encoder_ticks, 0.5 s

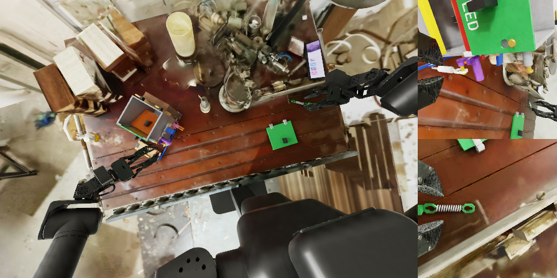R joints -43 -86 57 -120 -38 50 44, 351 -362 24, 8 26 -96, 88 -48 -6, 37. L joints -34 108 -79 -101 60 -34 -50, 298 373 113, 30 -78 -55, -93 -37 1, 17. Camera 288 136 700, 1 1 -100, -25 -97 -1
1562,1074,2700,680,1617,2615,2545,37,1663,3273,1144,896,2731,1661,1483,17

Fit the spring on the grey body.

1567,1085,2705,687,1621,2614,2537,36,1663,3273,1144,896,2731,1661,1483,17
